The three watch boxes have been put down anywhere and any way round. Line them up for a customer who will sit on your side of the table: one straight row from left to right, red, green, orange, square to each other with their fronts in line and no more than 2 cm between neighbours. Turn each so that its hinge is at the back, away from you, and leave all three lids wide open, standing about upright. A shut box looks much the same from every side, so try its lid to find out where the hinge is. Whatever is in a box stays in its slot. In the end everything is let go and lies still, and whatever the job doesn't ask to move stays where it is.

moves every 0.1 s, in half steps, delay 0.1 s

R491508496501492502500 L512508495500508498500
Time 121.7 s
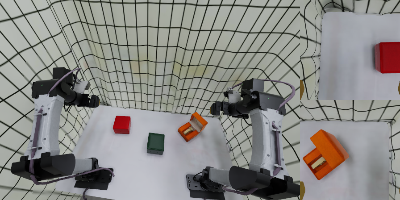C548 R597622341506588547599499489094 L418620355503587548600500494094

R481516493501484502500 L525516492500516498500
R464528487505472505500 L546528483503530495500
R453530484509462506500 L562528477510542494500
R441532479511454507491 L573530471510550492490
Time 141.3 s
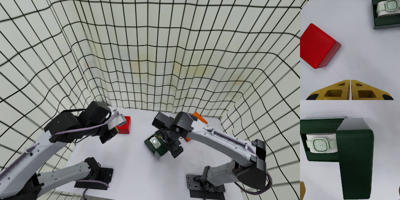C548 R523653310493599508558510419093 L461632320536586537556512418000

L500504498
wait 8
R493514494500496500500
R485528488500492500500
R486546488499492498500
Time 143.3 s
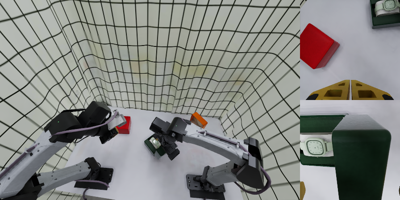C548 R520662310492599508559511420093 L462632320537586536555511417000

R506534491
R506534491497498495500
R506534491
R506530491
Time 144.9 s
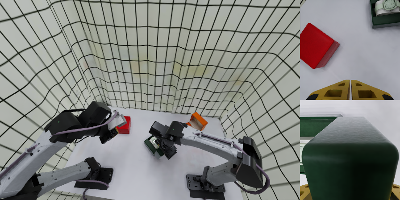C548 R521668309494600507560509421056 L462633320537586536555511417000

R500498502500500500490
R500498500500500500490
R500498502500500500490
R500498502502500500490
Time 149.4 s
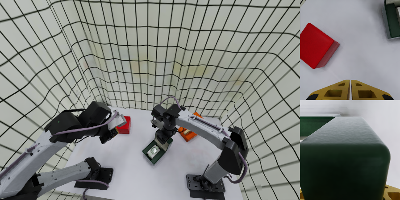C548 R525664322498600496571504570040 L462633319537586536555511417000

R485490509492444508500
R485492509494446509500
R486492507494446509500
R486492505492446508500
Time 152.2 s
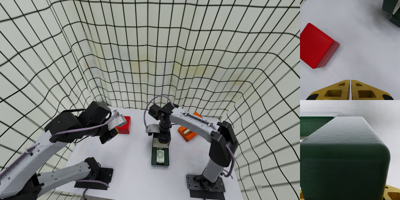C548 R522668325500600491507509599040 L462633319537586536555511417000

hold
hold
R500500500500500500526
R500500500500500500526
R502500500500500498515
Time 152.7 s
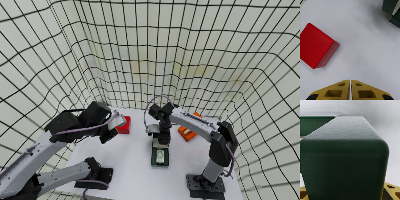C548 R522668325500599490507510599058 L462633319537586536555511417000

hold
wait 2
R501476502
R501454504
R506430516508508502500
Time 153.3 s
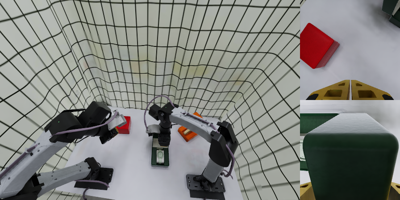C548 R523667324502599488507512599066 L462633319537586536555511417000

R512420528513514505500
R538430537515526506500
R557436543519536507500
R555446537519532507500
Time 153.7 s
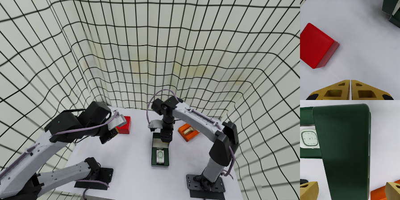C548 R527659326501599488515512598066 L462633319537586536555511417000

R560454532519532505500
R569464530518534503500
R570474524516534502500
R577482524515534500509
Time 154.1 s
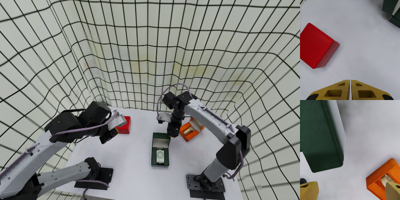C548 R537653332496600495532506595066 L462633319537586536555511417000

R577484528515532500509
R582486533517534498505
R584486534517532498508
R584488534517532498507
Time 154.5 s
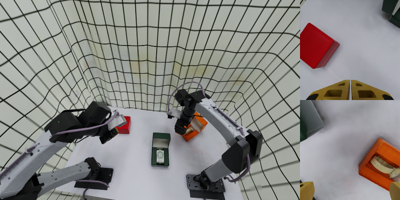C548 R550652336495600500549502587076 L462633319537586536555511417000

R584488536517530498500
R560488524513520497500
R560488524514520495506
R567486529516524496506
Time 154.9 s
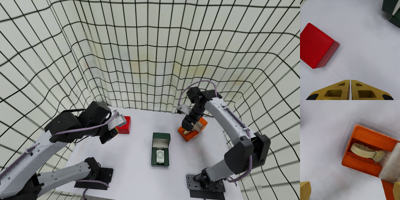C548 R561652341496600506562498578081 L462633319537586536555511417000

R575484531515528498500
R573484529515528498500
R564484525515526498500
R554484522513522497500
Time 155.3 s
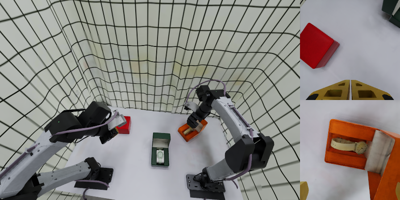C548 R572652347497599511574495567087 L462633319537586536555511417000

R545486518511520497500
R531486516511514497500
R527488515511514497500
R523492514509514496500
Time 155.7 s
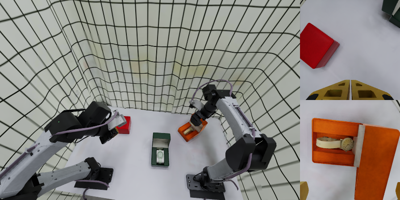C548 R579651349498599515579493561087 L462633319537586536555511417000

R524494512509514496500
R522498510507514496500
R523500508505514497500
R523502506505514497500
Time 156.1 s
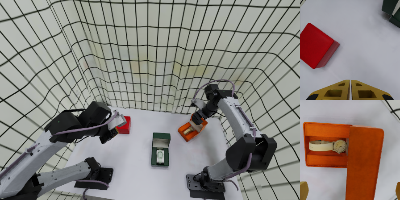C548 R581651351499598518582491556087 L462633319537586536555511417000

R521502505505512497500
R516502504503510497500
R510500501503508497500
R508498502503506497500
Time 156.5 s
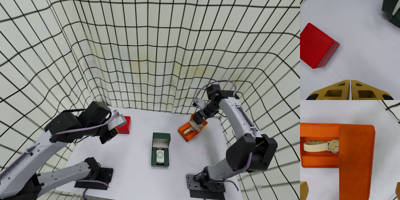C548 R583652351499598519584491553087 L462633319537586536555511417000

R508498502503506497500
R508498502503506497500
R508498502503506497500
R506498500
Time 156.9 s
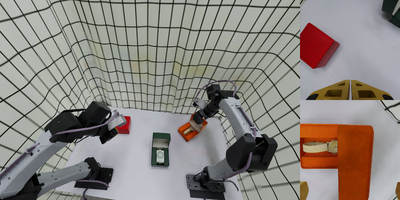C548 R583652352500598519584490553087 L462633319537586536555511417000

R504496499
R502496499
R502496500
R500496500
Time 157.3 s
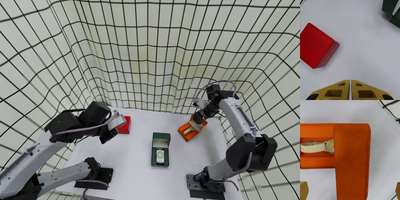C548 R584652352501598519585489551087 L462633319537586536555511417000

R500494500
R498496500
R498496500
hold
hold
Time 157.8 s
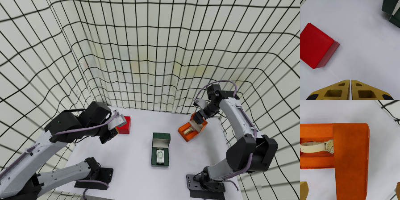C548 R584652352501598520585489551087 L462633319537586536555511417000

hold
R501520504
R504538507
R503536503
R504536501
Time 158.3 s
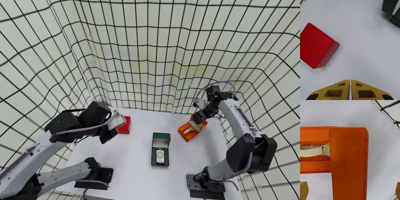C548 R584655353502598521586488550087 L462633319537586536555511417000

R500536506
R501536502
R501534502
R501532502
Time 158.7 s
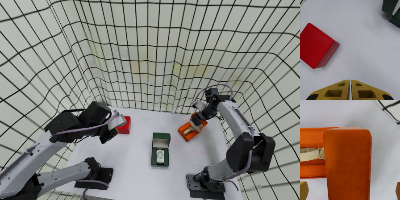C548 R585659353502598522586487550087 L462633319537586536555511417000

R501530502
R500530502494498500500
R500530502494496500500
R501534502494496500500
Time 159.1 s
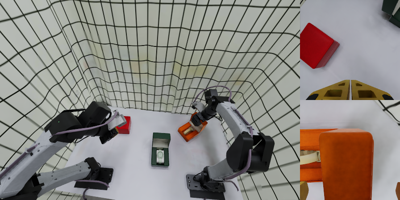C548 R585661354502597523586487550087 L462633319537586536555511417000

R500536502494496500500
R500530500492498500495
R500524500492498500495
R500520500494498500490
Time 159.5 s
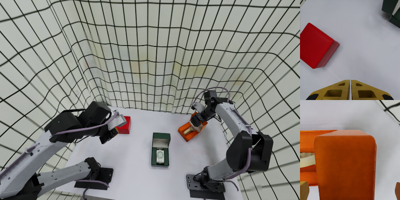C548 R585664355502597523586487550084 L462633319537586536555511417000

R500518500494496500490
R500518500494496500490
R500518500494496500490
R500514500494498500490
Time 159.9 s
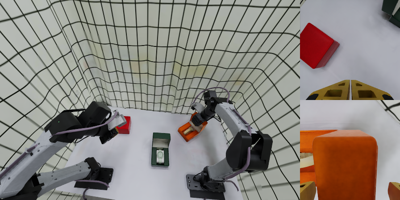C548 R585665355502598522586487550069 L462633319537586536555511417000

R500508500496498501490
R500502500498498501490
R500500500500500500490
R498498500500500500490
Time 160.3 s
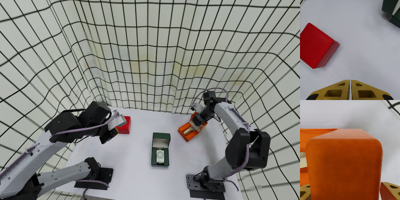C548 R585666355502598520585488551054 L462633319537586536555511417000

R498498500500500500490
R498498500500500500490
R498498500500500500490
R500498500500500500490
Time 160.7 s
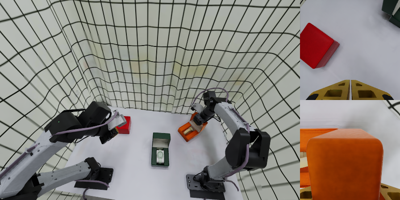C548 R585666355502598520585488551040 L462633319537586536555511417000

R500498500500500500495
R500498500500500500495
R500498500500500500495
R500498500500500500505
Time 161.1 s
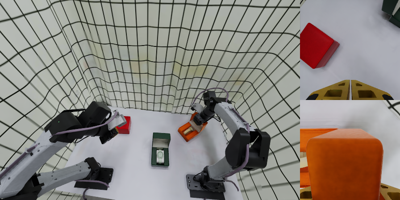C548 R585666355502598520585488551040 L462633319537586536555511417000

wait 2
R500486502
R500474502
R496466499504496501500
R493462502506492500500
R486462497510482501500
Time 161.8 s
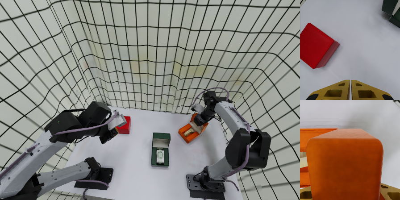C548 R585665352501599515585491552040 L462633319537586536555511417000

R480462491512476501500
R467462477512466501500
R454468461512458503500
R444482446507452504500
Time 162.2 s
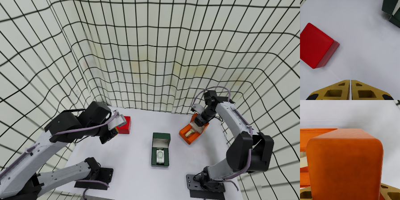C548 R584662350501599517579489560040 L462633319537586536555511417000

R437490439505448505500
R430492435503446505500
R426492434505444505500
R424492435505446505500
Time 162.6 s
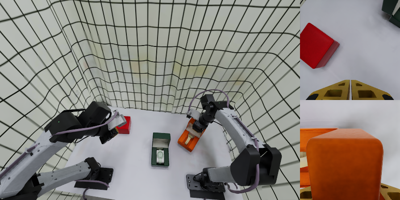C548 R575661340497599517561488578040 L462633319537586536555511417000

R425494438504448507500
R427496440502452507500
R430496443502454507500
R435498446502458507500
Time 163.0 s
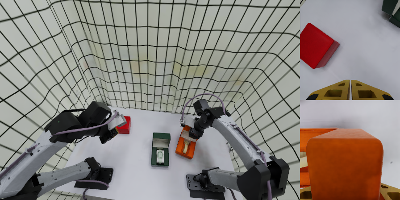C548 R565660331492598516538488592040 L462633319537586536555511417000

R443498455502466507500
R457498464500476506500
R464500470500480506500
R468502471500482506500
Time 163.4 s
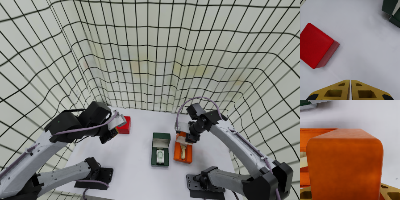C548 R557660325489598515522488597040 L462633319537586536555511417000

R470502472500482506500
R473502475500486506500
R480500482500490506500
R482502483500492506500
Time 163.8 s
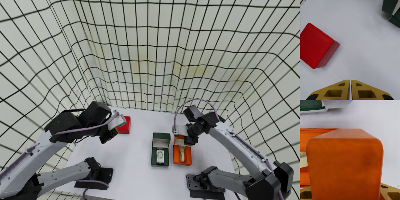C548 R554661322488598514514488598040 L462633319537586536555511417000

R482504483500490506500
R478506482500490506500
R478506482502490507500
R481504487502492507500
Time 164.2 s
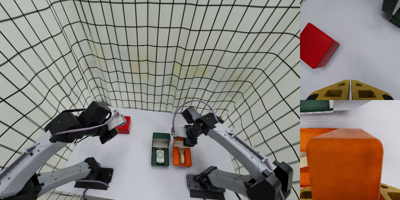C548 R553662320488599512510489599040 L462633319537586536555511417000

R485500492502494507500
R487498495502496507500
R489498495502496507500
R489498495502498507500
R489498495502498507500
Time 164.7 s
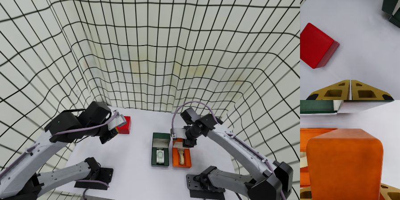C548 R552662319488599512508489599040 L462633319537586536555511417000

R491498496500498506500
R493500496
R495500497
hold
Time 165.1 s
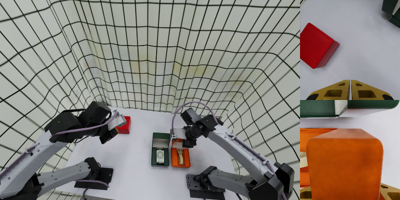C548 R551662319486598513508488599040 L462633319537586536555511417000

hold
hold
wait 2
R495504503
R491506504500498500500
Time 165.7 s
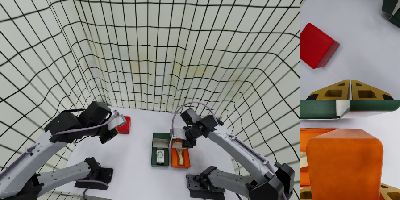C548 R550662319485598513507488599040 L462633319537586536555511417000

R491508504
R496512501
R500516502
R502516500
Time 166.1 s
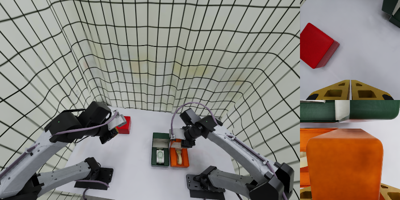C548 R549662319484598514506487599040 L462633319537586536555511417000

R502516500
R502514500
R500514502
R500512502
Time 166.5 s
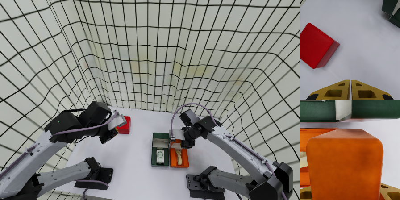C548 R549664319484598513506487599040 L462633319537586536555511417000

R501508502
R502508500
R502506500
R502506500
R502506500
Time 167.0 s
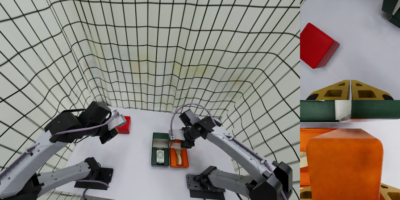C548 R549665319484598513506488599040 L462633319537586536555511417000

hold
hold
hold
hold
R500500500500502500527
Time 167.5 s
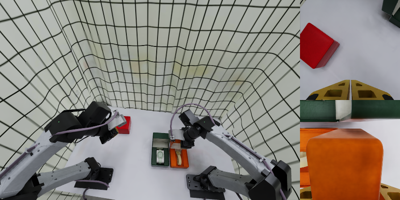C548 R549665319485598512506488599040 L462633319537586536555511417000

R500500500500502500527
R502500500500500500514
hold
hold
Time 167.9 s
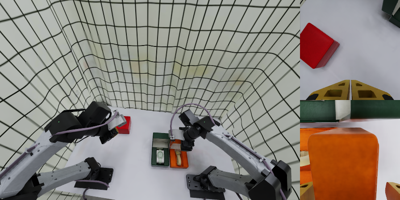C548 R549665319484598512507489599066 L462633319537586536555511417000

hold
R502478499 L491508510500504502500
R503456497 L482516520497508503500
R490430508503500505500 L473528532497518503500
R474412522507500512500 L472538538497528503500
R450428533503500519495 L476540539497536503500
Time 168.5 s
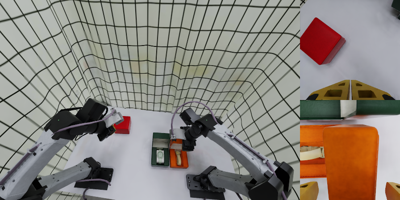C548 R550661318485598510507491599066 L457634323534587536557511419000

R432448538500500525495 L480536536498540501500
R422462540495500528490 L485532535500542500500
R413470542496498530490 L483530535500540498500
R411474541496498530490 L481530534501540496500
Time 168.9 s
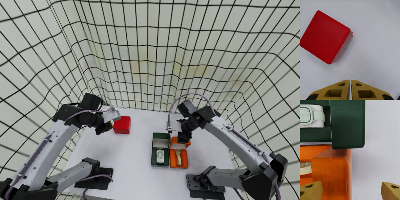C548 R540653325474596510508491599055 L450641332534590528548509413000

R409480541495498530490 L481528534501538496500
R435482527496498522490 L492520523503532495500
R435488527496498522490 L490520524503530495500
R429492534498498522490 L482520529501528494500
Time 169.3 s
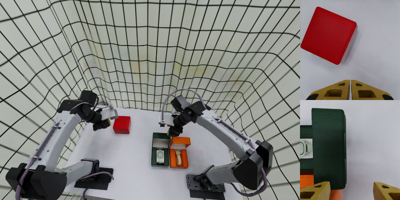C548 R529653331463592508508495600040 L446646337537590522536508407000

R417498543498496524490 L474528537499528496500
R440496526496498517490 L487516528501524494500
R440500526497498518490 L487508528505524495500
R431500534499498518490 L481506534506526493500
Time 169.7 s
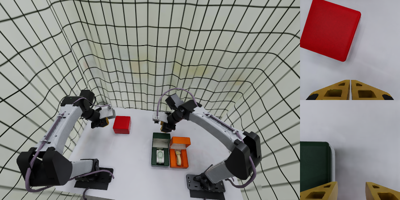C548 R520656336455589506507497600026 L441651341538591515529504404000

R419510541499496520490 L473514543503526495500
R442508526497496514491 L481508532503522495500
R444508525497498514493 L484506531506522493500
R434508533500498516495 L478504538506524493500
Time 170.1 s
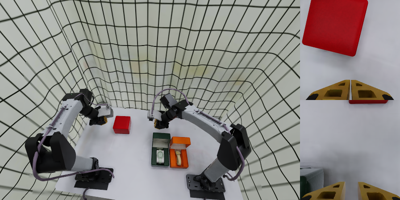C548 R511660343448585505506498600009 L436656346540591510519502402000

R421516542501498519495 L470512544503524495500
R444514525497498514500 L481508532503520495500
R445514523497498514500 L482508530505520495500
R439506528500500516500 L481504532505520495500
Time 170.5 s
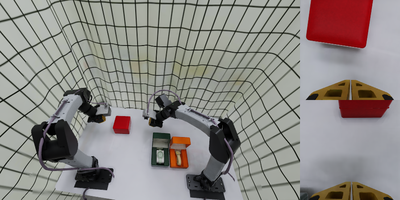C548 R502665348442582505506498600000 L432659351541591504510500401000

R433510528500498516500 L478508536503518495500
R443512521495498513500 L480508530503516495500
R457502514496500509500 L486502523505512497500
R461496515498500510500 L489498520505510497500
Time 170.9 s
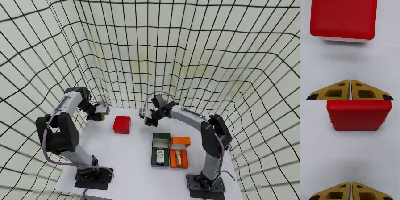C548 R495670352438578504506499600000 L429662354542591500503499400000

R459492514499500510500 L491498520505508497500
R459494514499498510500 L489500520503508497500
R465496510500498508500 L489502518503506497500
R467494508500498508500 L490500516502506499500
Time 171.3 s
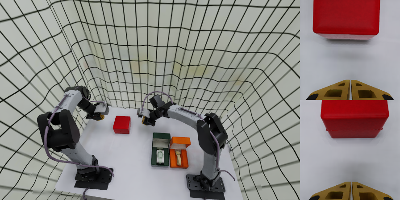C548 R491671354435576504506500600000 L427663356543590499499499400000

R469492509500498508500 L490500516502506499500
R468492511500498508500 L490500516502506499500
R468494511500500508500 L488500515
R473492508500500506500 L491498512
